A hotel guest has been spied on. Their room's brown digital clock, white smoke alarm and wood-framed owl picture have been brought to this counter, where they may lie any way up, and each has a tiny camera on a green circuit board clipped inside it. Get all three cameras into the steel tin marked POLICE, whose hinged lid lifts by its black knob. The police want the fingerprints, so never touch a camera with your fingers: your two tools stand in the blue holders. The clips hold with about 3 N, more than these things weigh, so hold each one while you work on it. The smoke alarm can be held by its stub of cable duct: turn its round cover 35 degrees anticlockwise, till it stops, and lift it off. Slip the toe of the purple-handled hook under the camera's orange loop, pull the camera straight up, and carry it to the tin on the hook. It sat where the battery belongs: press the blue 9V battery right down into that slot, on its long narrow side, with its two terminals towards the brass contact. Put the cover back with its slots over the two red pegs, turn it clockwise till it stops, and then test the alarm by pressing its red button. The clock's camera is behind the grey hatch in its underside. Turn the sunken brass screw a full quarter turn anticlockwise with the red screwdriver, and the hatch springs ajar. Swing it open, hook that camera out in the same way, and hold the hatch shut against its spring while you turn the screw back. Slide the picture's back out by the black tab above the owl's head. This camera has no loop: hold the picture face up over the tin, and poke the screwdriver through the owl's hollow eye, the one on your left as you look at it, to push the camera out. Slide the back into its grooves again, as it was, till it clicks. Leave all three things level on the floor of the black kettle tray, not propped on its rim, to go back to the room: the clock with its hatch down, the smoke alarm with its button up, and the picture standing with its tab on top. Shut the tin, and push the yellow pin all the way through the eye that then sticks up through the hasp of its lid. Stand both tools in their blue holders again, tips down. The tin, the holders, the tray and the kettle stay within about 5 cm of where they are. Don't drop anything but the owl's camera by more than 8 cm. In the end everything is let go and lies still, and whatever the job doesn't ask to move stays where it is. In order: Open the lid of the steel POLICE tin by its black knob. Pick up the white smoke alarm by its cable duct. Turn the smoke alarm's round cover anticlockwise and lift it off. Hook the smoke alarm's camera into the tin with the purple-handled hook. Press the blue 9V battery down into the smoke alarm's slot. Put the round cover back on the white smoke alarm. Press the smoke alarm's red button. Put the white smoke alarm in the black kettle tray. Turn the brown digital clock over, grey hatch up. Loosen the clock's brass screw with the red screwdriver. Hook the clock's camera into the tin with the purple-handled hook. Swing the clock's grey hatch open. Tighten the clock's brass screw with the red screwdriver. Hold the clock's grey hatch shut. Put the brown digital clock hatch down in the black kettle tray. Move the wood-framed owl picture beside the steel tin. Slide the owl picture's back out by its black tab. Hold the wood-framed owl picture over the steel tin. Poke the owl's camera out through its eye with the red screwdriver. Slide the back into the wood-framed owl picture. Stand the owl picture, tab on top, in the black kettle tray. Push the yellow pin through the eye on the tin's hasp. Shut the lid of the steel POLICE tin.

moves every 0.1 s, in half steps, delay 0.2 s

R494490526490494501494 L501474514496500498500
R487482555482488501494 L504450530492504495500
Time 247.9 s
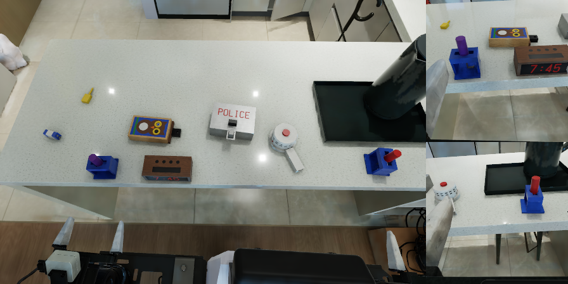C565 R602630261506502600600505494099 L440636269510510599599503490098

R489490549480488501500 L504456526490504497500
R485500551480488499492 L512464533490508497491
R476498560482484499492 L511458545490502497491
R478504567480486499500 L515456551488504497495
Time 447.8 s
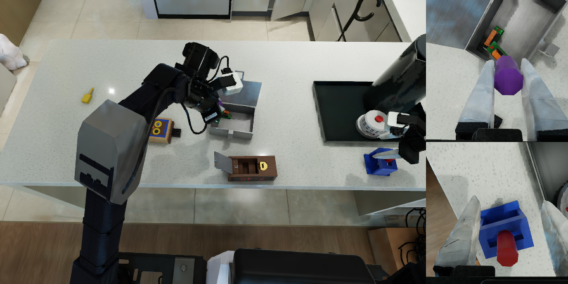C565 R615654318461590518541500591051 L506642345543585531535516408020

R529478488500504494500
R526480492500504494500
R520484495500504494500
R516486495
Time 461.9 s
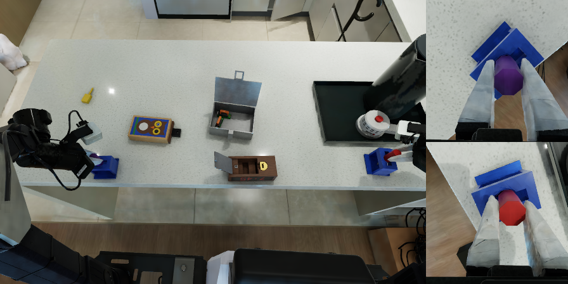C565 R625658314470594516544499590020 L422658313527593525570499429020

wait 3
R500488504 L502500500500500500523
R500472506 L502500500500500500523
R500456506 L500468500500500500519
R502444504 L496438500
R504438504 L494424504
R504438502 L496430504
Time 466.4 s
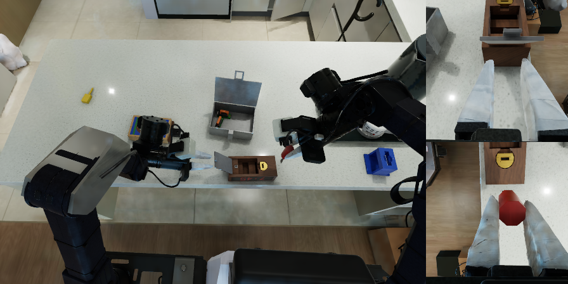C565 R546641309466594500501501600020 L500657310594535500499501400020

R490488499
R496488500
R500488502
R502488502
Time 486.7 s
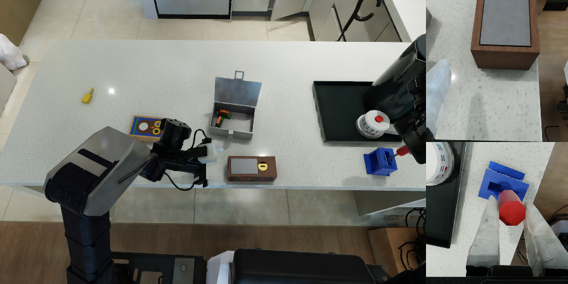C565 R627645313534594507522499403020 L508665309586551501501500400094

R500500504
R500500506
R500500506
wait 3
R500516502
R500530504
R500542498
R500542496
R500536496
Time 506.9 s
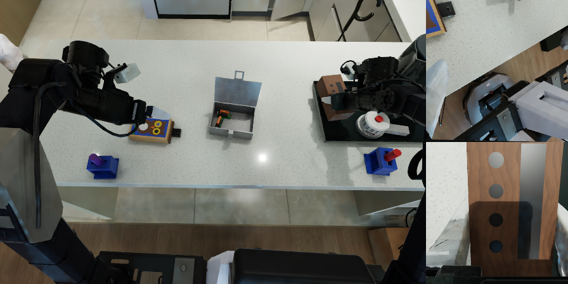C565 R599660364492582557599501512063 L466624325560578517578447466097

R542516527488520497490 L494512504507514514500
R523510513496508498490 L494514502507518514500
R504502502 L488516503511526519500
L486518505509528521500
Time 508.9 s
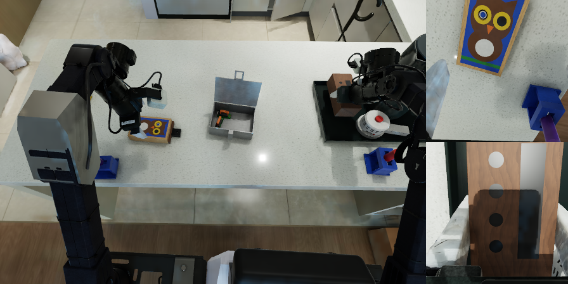C565 R607663369502587549600500497063 L452651339509599505511504401097

L505530512496512506500
L502526508498510504500
L502526506498514506500
L502526508498512506500
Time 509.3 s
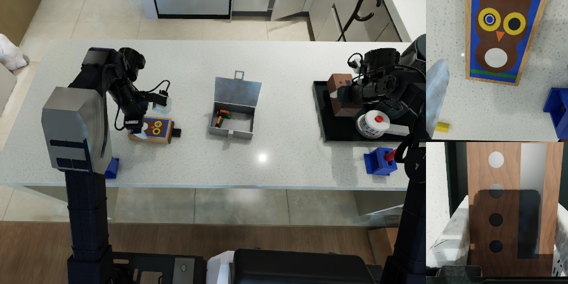C565 R607663369502587549600500497063 L452657342505600502502502400097

L504528506496510504500
L504522506496508504500
L502518506498508504500
L504520506498510504500
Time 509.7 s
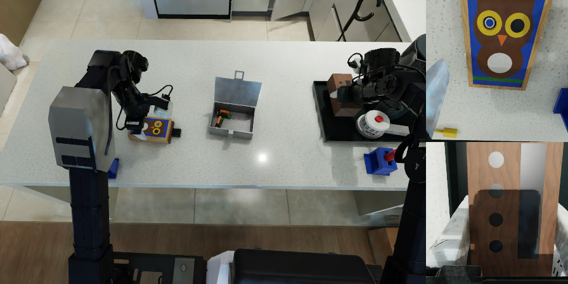C565 R607663369502587549600500497063 L451661343502600501495501400097

L502522504498508504500
L504516504498506504500
L504510500
L506506500
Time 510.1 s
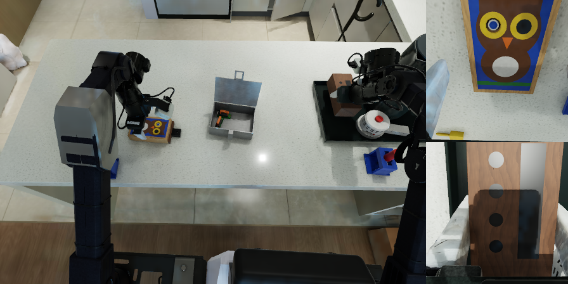C565 R607663369502587549600500497063 L451664344500600500490500401097

L506504498
L506504500
L504504500
L502506500
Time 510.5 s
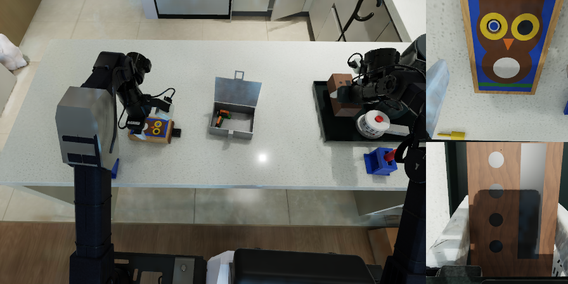C565 R607663369502587549600500497063 L451664344499600500489500401097

L502504498
hold
hold
hold
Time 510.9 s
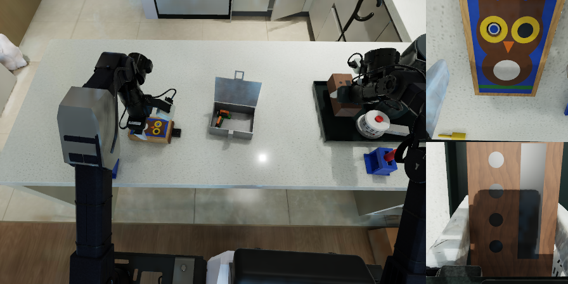C565 R607663369502587549600500497063 L451664344499600500489500401097

hold
R498514500
R494524500
R492528500500498500490
R494528498
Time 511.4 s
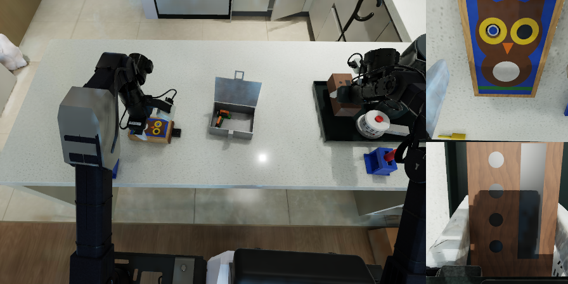C565 R607664369502586551600499497063 L451665344499600500488500401097

R498524500
R498520500
R498520500
R498520500
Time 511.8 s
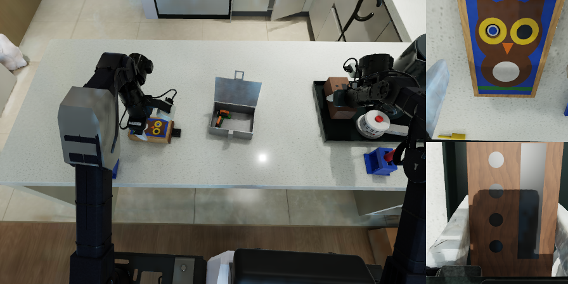C565 R606668369502587550600499498063 L451665344499600500488500401097

R498522500
R500518500
R500512498
R500506500
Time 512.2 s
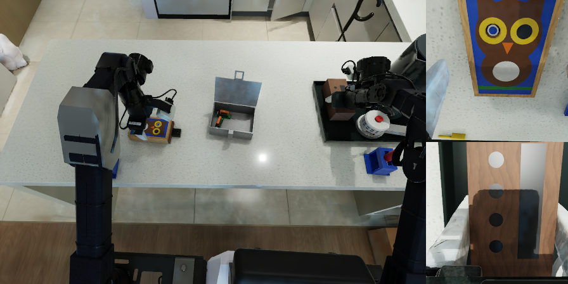C565 R606671369502587550600499498063 L451665344499600500488500401097

R500506500
R500506498
R500506498
R500506500
hold
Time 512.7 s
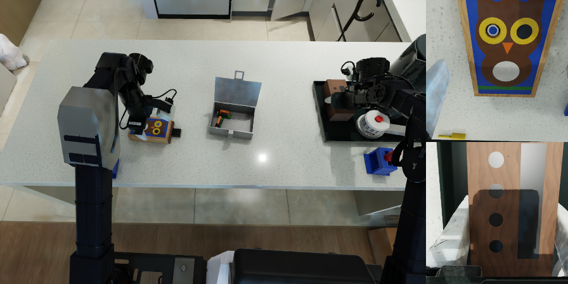C565 R606671369502586550600499498063 L451665344499600500488500401097

R500504498
hold
R500504498
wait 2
R500500500502500500520 L502522500
R500500500502500500520 L504544500498500498500
R499480488500500500524 L504552496
R499464476498500500510 L502546496
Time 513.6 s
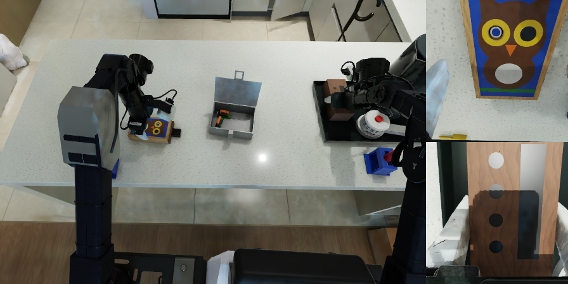C565 R606671370502586551600499498079 L452668344499600501488501401097

R499458478500500500505 L500536496
R499464480500500500510 L500520496498500500460
R499476480500500500509 L500510498498500500460
R499482482498500500505 L500504498500500500460
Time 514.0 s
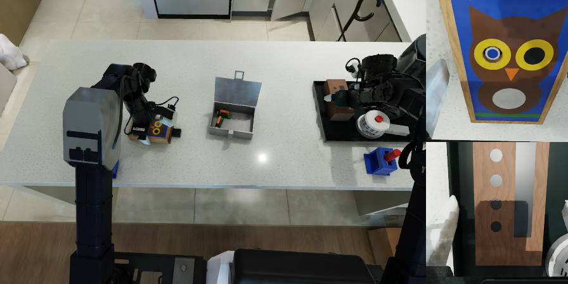C565 R606664367502585552600499498091 L452674344499600500488500401091

R499484486 L502504500500500500460
R499486488 L502504500500500500460
R499486490 L502504500498500500460
R499486490 L502504500
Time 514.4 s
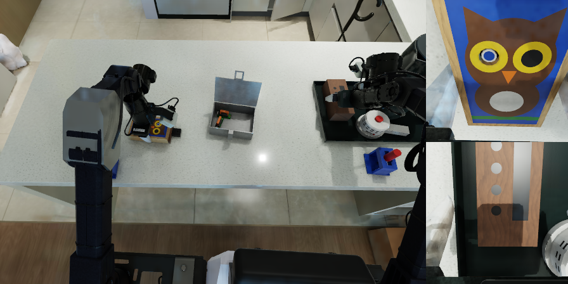C565 R606661364502586551600499498097 L452674344499600500488500401076

R499488488 L502506498
R499492490 L502504500
R500496492
R500500494
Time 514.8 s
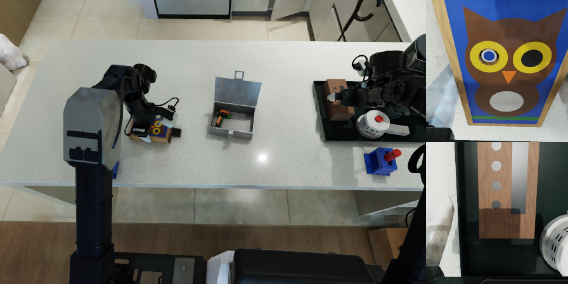C565 R606658363502586552600499498097 L452674344499600499488499401076

R500502496
R500502496
R500502496
hold
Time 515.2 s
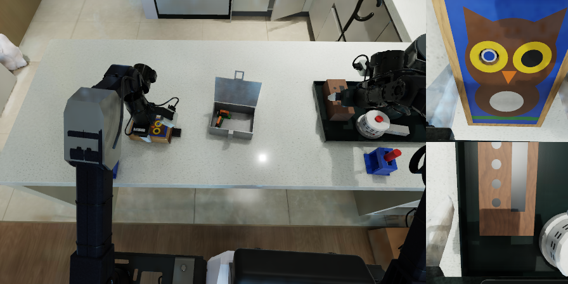C565 R606658363502586551600499498097 L452674344499600499488499401076

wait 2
L502474498
L504446496
L527444480
L549450475508496498490
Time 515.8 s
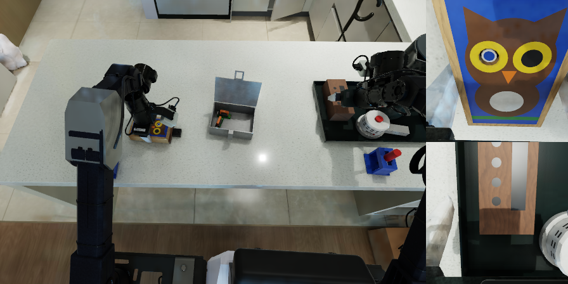C565 R606658362502586551600499498097 L453673342498600495488495401076

L544464473508498498490
L546474467
L550478465504496500490
L554478461
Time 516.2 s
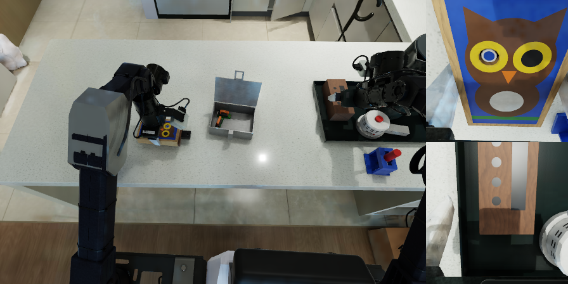C565 R606658362502586551600499498097 L461669338499600497490497401076

L560480462506500500490
L558480462506498500490
L556480462506498498490
L556480462
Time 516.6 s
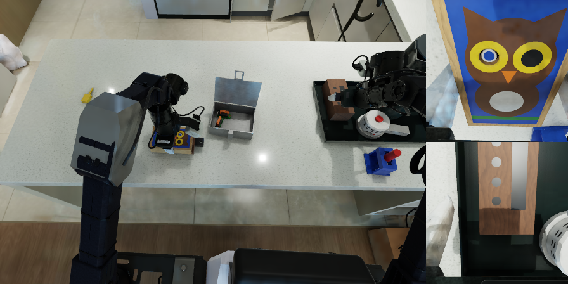C565 R606658362502586551600499498097 L472669331498600497493497400076

L556478462506498500490
L554480465
L535480480504500498490
L525480484
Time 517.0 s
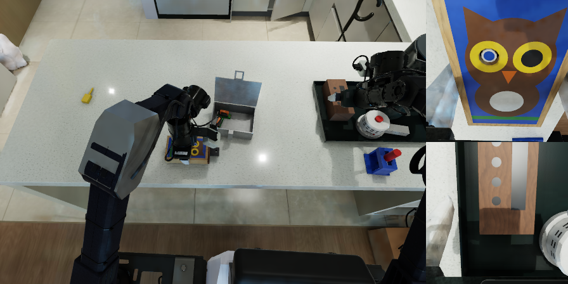C565 R606658362502586551600499498097 L485669322498600497495497400076

L521480487504496498490
L523480485
L521480489
L516480493
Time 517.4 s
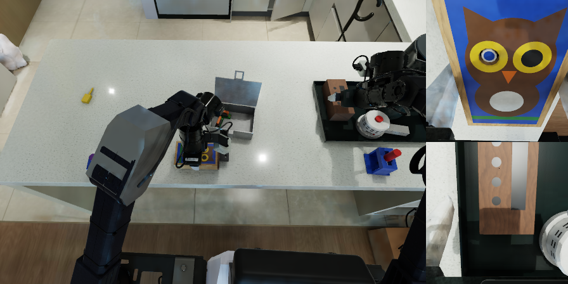C565 R606658362502586551600499498097 L491669318498600497496497400076

L512482495506498498490
L510482495
L508482496
L508480496
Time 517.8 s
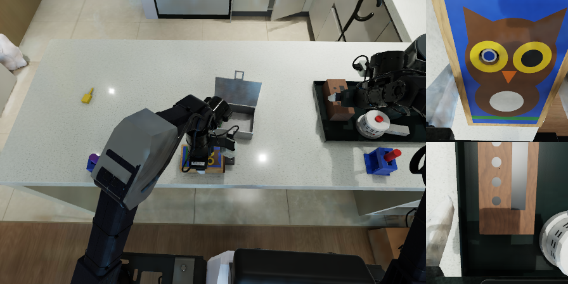C565 R606658362502586551600499498097 L494670316498600498497498400076

L508480498
L504480502
L498480504
L496480506
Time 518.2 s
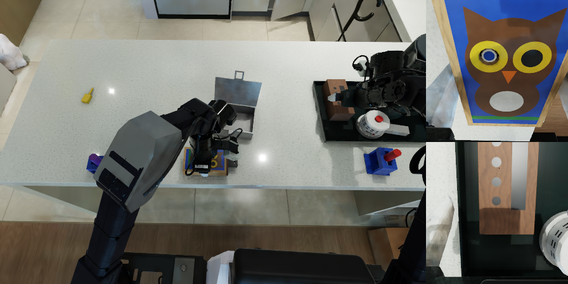C565 R606658362502586551600499498097 L496670314498600497496497400076

L496480506
L496482506
L496482506
L496484506
L496490504
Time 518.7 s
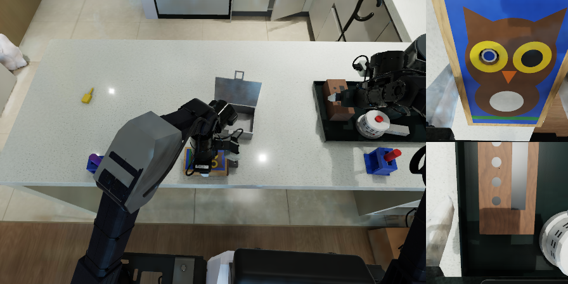C565 R606658362502586551600499498097 L496669314498600498496498400076

L498496502
L498498502
hold
hold
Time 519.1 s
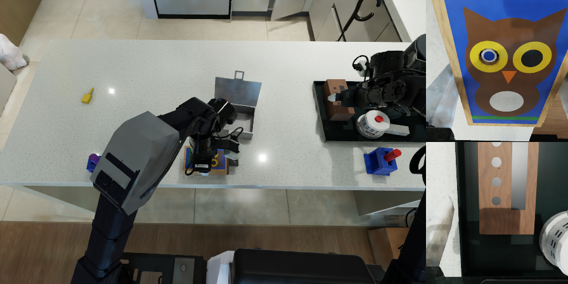C565 R606658362502586551600499498097 L496667315499600499497499400076

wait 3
L498510502
L496520504500498500490
L494524502
L494520498
L498518498
L500520498
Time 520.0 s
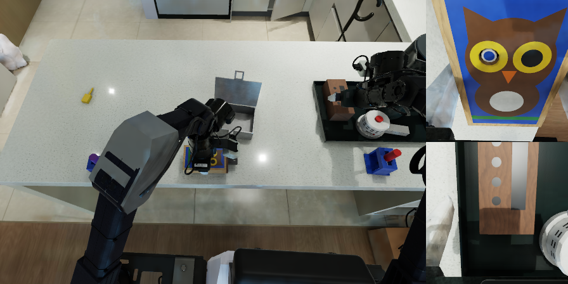C565 R606658362502586551600499498097 L495670316499600500498500400076

L498522498
L498522498
L498522498
L500516498
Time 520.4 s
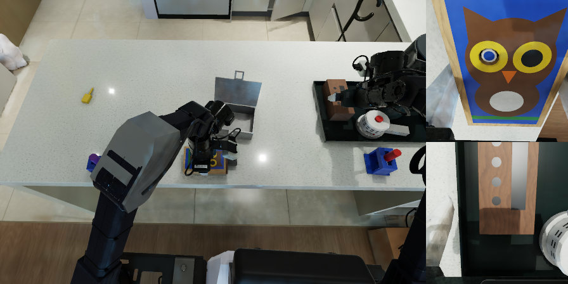C565 R606658362502586551600499498097 L495672316499600500498500400076

L500510498
L500506498
L498506498
L500506498
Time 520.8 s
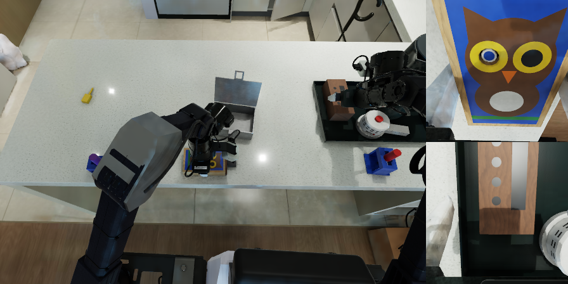C565 R606658362502586551600499498097 L495674316499600500498500400076

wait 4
R473494486504486504496 L500502500498500500520
R446488473506472506500 L500502500498500500520
R454488477504478504500 L498502498498500500517
R454486477506478506494 L500468498
R444488471508472507494 L500440498
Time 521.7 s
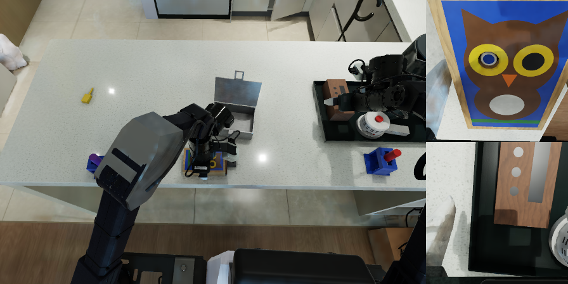C565 R600657359494585552600502508094 L495675316499600499498499400093

R454492473504478504500 L504442504
R450488475506476504494 L502444504503500488500
R442486472508470507494 L494444500501500480500
R454490475504476506500 L490454501501498484500
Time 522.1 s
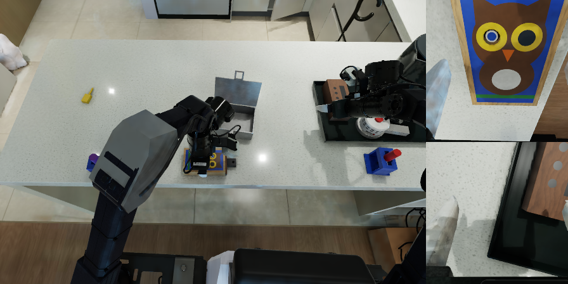C565 R590655354481582554596505527086 L495666316501600499497499400094

R452488475506476504494 L486468501501498480500
R444486469506472506494 L488482495498500472500
R450488473504476506500 L484488497499498480500
R450486475506476506494 L484484499501498478500
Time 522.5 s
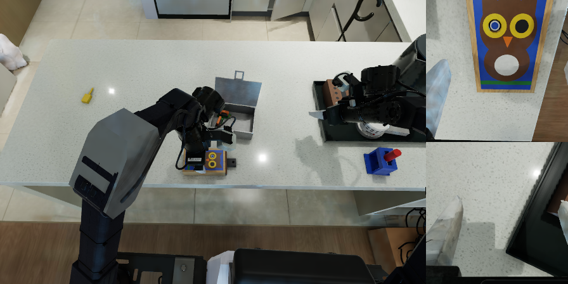C565 R579653348467579552589508545079 L494660316517599499497499400094

R444486471508470505494 L488486499500500470500
R452490475506476506500 L482490499501498480500
R450488475506478506494 L482488499501496480500
R444486469508472505495 L488486497498500470500
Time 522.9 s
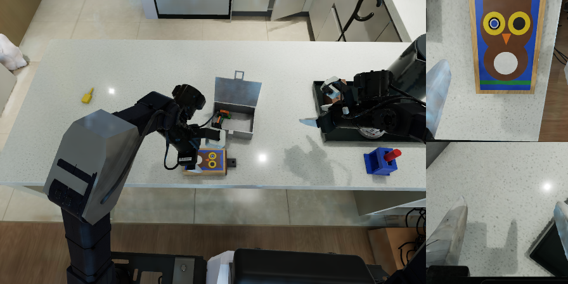C565 R569650342456576548580509560073 L491658316532595499497500400094

R450488475506476506500 L486488499499498478500
R450486475506476506494 L484490501499496480500
R444486471508470505494 L488486497500500472500
R452488475506476506500 L484490497501498478500
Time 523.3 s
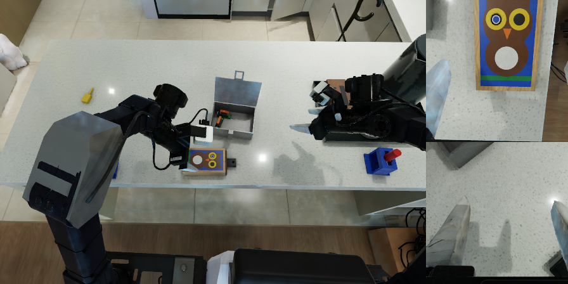C565 R561648338447573543570509571067 L490657316546589498497500400094

R452490475504476506487 L484492499499498478500
R442490470506470508487 L488490497498500472500
R450492475506476506493 L486494499499498480500
R452502475506476504500 L484500499499498480500
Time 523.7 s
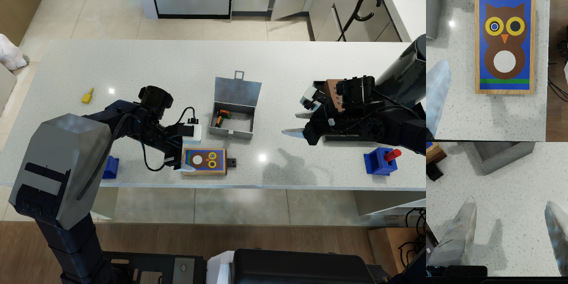C565 R551646333436568536555508583054 L488655316561579498496500400094

R444510469506472506500 L488500499500500472500
R452512475504478506500 L486504499499498478500
R454526475504478504500 L486518499497498480500
R450536473506474506500 L488528497499498476500
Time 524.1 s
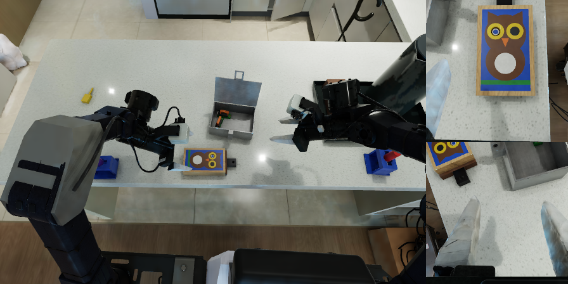C565 R541646327428564527540506592051 L485654316574568498497501400094

R450540471502474506500 L486534497497498478500
R456550475502478504500 L486546495495498480500
R461556478504480504500 L488556499497500478500
R462560476502480504500 L488562495495500478500
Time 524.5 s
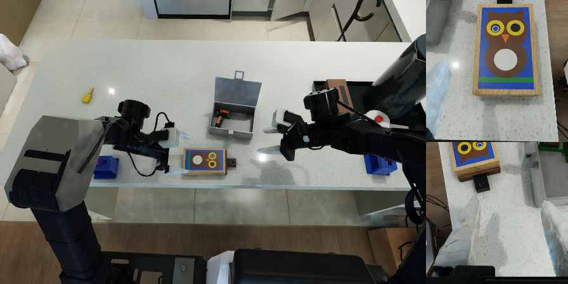C565 R532651322422561517524504597051 L483659316583555499497502400094

R475546482500486502500 L490544497495498486500
R479536487502490502500 L494520496
R479530489504490502500
R479530489502490502500 L500496498
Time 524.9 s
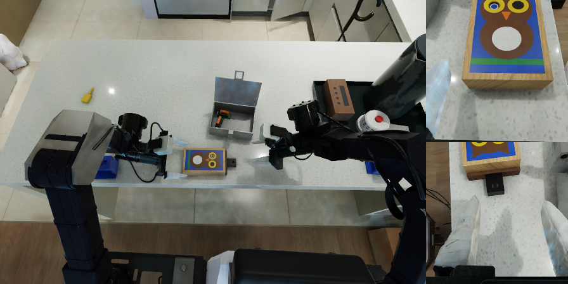C565 R527661318420559509513502599051 L482669316589545498497501400094

R483530491500492502500 L500496498
R488524493500494502500 L500496498
R490518493502494502500
R490516495502494502500
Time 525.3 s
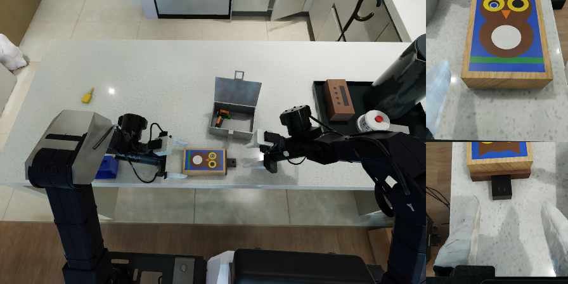C565 R523666316419558505507501600051 L481669316589545498498501400094

R490516495
R490516495500494500500
R492516495
R494512498
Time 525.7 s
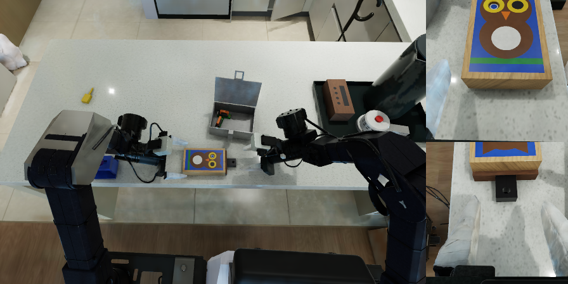C565 R521669315418557503504500600051 L481669316589545498498501400094

R496504500
hold
hold
hold
